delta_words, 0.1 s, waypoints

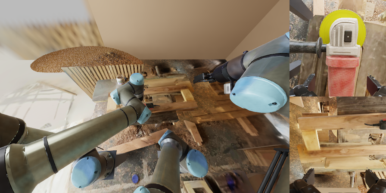R 330 333 324, -2 88 48, -100 2 -7, 88. L -32 624 315, 0 100 0, -26 0 96, 88. Camera 768, 2 84 54, 100 -3 0

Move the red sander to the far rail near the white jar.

L down 45 tipaway 0
